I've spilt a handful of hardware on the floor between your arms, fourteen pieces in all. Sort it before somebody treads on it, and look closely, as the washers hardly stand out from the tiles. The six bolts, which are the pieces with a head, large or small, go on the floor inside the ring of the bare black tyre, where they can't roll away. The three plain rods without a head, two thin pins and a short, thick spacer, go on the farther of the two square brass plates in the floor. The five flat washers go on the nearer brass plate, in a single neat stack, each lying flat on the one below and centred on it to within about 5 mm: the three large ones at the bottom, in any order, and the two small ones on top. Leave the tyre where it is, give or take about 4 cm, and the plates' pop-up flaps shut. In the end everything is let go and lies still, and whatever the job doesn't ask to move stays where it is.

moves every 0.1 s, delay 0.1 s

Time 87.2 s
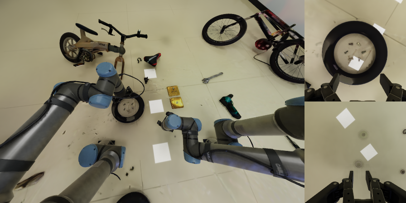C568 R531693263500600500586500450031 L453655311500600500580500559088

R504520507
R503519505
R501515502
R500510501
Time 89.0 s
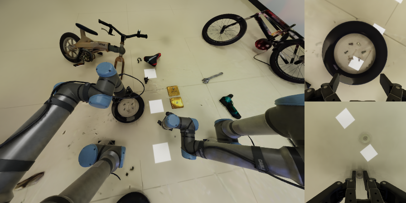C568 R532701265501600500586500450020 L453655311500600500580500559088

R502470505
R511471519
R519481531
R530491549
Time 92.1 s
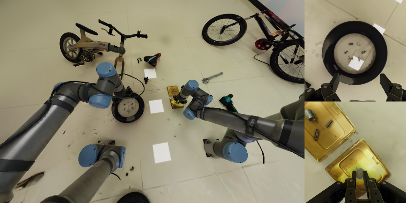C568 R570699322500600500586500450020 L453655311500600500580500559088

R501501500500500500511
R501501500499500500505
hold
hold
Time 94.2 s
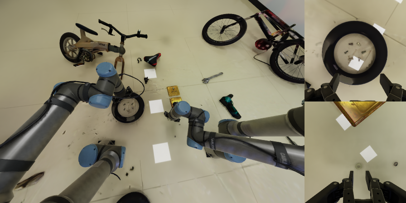C568 R544692280500600500586500450030 L453655311500600500580500559088

R498502496
hold
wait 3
R502505503
R503510505
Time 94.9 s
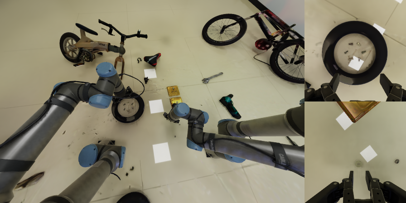C568 R543693278500600500586500450030 L453655311500600500580500559088

R504517507
R503520507
R502518505
R501515502
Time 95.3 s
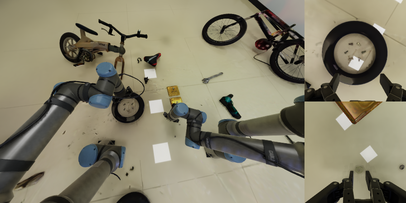C568 R545699281500600500586500450030 L453655311500600500580500559088

R501510500
R501507500
R500503500
R500502500
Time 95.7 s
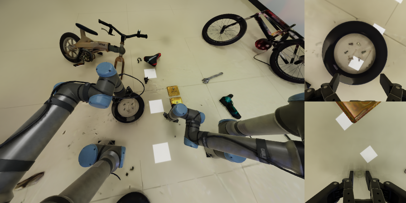C568 R545702281500600500586500450030 L453655311500600500580500559088

hold
hold
R501500501501500499470
R501500501501500499470
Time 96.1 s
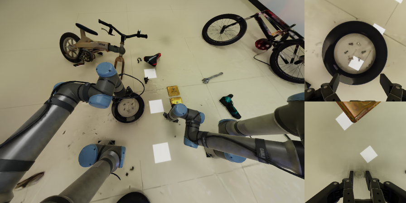C568 R545702281500600500586500450030 L453655311500600500580500559088

R500500501500500500470
R500499500500500500481
R499499500500500500481
R500499500500500500481
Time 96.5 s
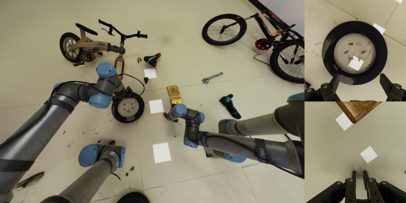C568 R545702281500600500586500450019 L453655311500600500580500559088

hold
hold
R500494500
R500489500
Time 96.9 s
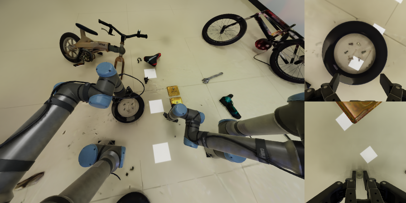C568 R545702281500600500586500450019 L453655311500600500580500559088

R502476504
R505468509500499500490
R515473527500496500490
R524484542500493500490
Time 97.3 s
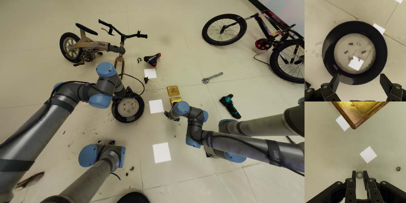C568 R547692284501600500587500451019 L453655311500600500580500559088

R535495560500491500490
R539498567500490500490
R539501566500491500490
R535500560500491500490
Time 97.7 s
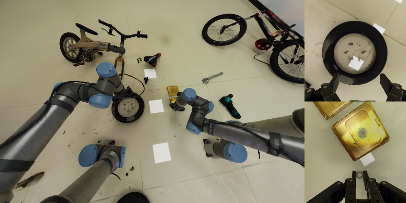C568 R559691304500600500592500461019 L453655311500600500580500559088

R524501541500494500490
R515503527500496500490
R506503510
R502501505
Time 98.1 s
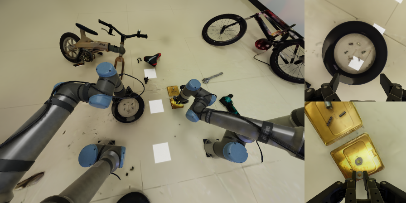C568 R568692318501600500595500468019 L453655311500600500580500559088

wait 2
R500503504
R502505507
R503509510
R503511510
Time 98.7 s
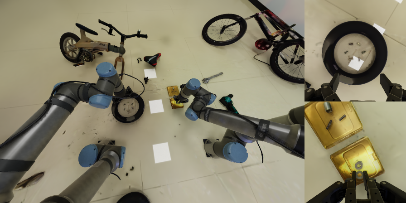C568 R569693320500600501595500468019 L453655311500600500580500559088

R501513507
R501513503
R500510500
R501508499
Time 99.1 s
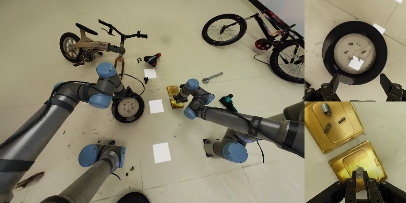C568 R569697323500600501595500468019 L453655311500600500580500559088

R501504499
R501503499
R500502500499500500514
R500502500499500500510
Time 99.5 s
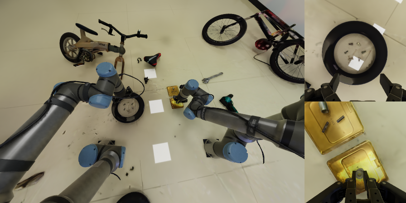C568 R570699322500600501595500468019 L453655311500600500580500559088

R501501501500500500510
hold
hold
hold
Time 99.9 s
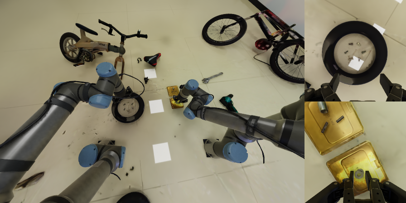C568 R570699323500600501595500468029 L453655311500600500580500559088

hold
R499495500
R499489500
R499481497500500500494
R499476493500500500494
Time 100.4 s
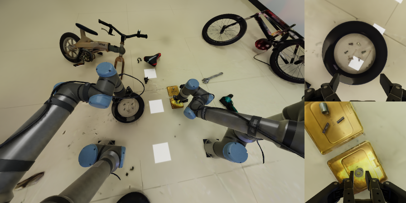C568 R570696322501600500595500468029 L453655311500600500580500559088

R496483475500498500494
R493491460500497501500
R491499439500496500500
R490499430500496500500
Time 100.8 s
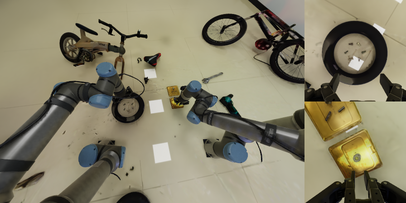C568 R568691312500600500595500470023 L453655311500600500580500559088

R489500423500495500500
R489500423500494500500
R489500423500494500500
R489500422500494500500
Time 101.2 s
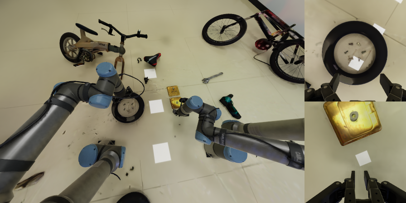C568 R563691285500600500597500476023 L453655311500600500580500559088

R490500423500495500500
R490500423500495500500
R491501429500495500500
R492501436500496500500
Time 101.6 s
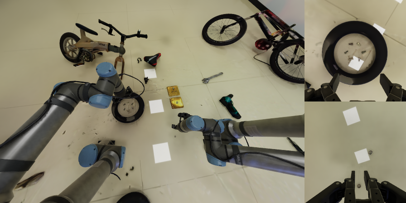C568 R558691253500600500599500484023 L453655311500600500580500559088

R495503457
R497505473500498500500
R499505491
R499503496
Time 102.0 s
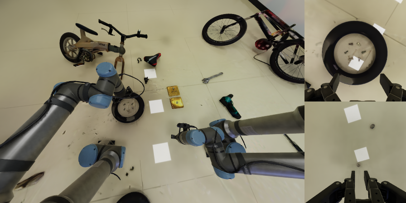C568 R556692241500600500599500486023 L453655311500600500580500559088

hold
hold
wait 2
R501505503
R501510506
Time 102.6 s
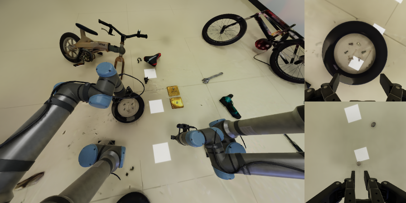C568 R556693240500600500599500487023 L453655311500600500580500559088

R502517509
R501520509
R501519506
R501515503
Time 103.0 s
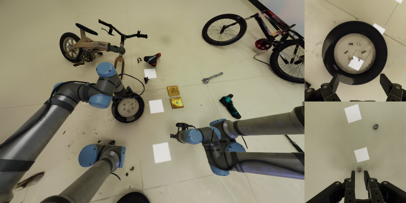C568 R556698243500600500599500487023 L453655311500600500580500559088

R501510500
R501507500
R501504500
R501503500
